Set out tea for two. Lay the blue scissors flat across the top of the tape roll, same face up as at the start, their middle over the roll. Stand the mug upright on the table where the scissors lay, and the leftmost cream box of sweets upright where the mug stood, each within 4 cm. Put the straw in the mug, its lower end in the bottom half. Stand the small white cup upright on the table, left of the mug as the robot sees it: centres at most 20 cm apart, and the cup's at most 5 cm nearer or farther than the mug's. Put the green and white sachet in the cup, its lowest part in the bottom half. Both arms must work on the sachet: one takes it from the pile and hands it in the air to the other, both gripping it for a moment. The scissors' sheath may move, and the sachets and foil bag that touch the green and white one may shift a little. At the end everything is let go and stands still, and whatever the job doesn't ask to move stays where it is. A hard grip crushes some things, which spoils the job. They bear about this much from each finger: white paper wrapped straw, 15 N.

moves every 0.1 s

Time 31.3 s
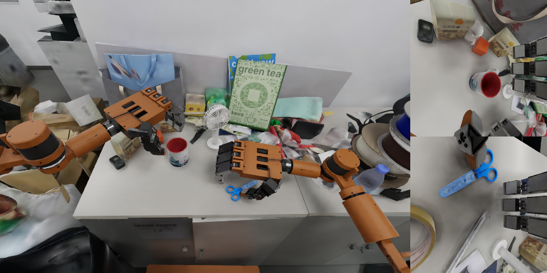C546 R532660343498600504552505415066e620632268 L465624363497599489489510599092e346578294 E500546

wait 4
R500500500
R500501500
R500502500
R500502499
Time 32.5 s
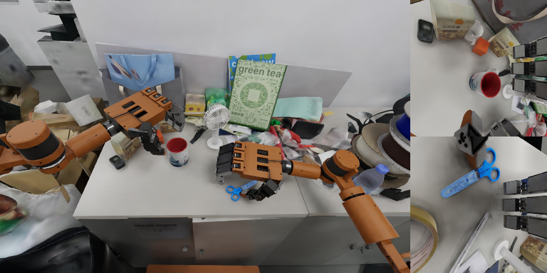C546 R533662343498600505552505415066e620633268 L465624363497599489489510599092e346578294 E500546

hold
R500502500
R500502500
R500500500
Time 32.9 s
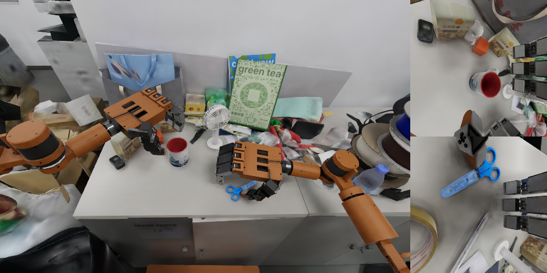C546 R532662343498600505552505415066e620633268 L465624363497599489489510599092e346578294 E500546

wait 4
R500500499
R499501499500500500491
R499501499500500500491
R499501499
R499501499500500500495
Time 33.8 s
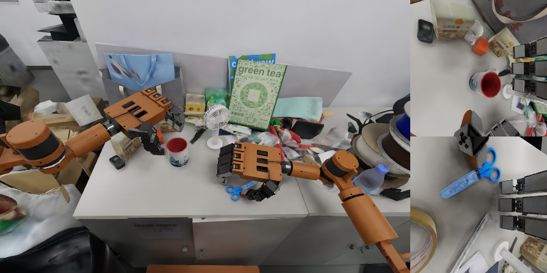C546 R532662343498600505552505415054e620633267 L465624363497599489489510599092e346578294 E500546

R499501499500500500493
R500501499
hold
R500501499
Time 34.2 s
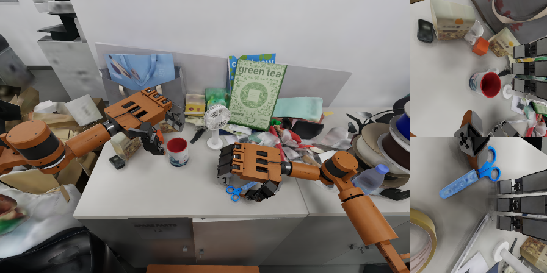C546 R532662342498600505552506415049e619633267 L465624363497599489489510599092e346578294 E500546

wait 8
R500498500500500500507
R500496501499500500507
R499497500499497500509
R499498499500494500508
